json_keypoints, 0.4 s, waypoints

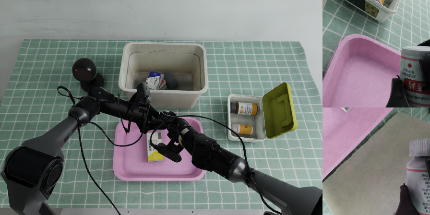R 323 -23 179, 70 37 -61, 20 72 67, 35. L 317 -1 166, -8 -86 -51, -89 -17 42, 35. Camera 5 -3 862, 46 0 -89, 0 -100 0
{"right": {"points": [239.3, -67.3, 252.4, 317.2, -42.2, 160.4, 328.3, -2.8, 197.0]}, "left": {"points": [326.3, 101.5, 226.9, 292.7, -6.1, 177.5, 341.7, 3.2, 154.5]}}

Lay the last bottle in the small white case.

{"right": {"points": [238.2, -67.3, 253.3, 316.7, -40.1, 163.3, 326.7, -4.8, 196.1]}, "left": {"points": [326.2, 101.5, 226.9, 282.3, -8.1, 182.3, 352.0, 5.2, 149.5]}}
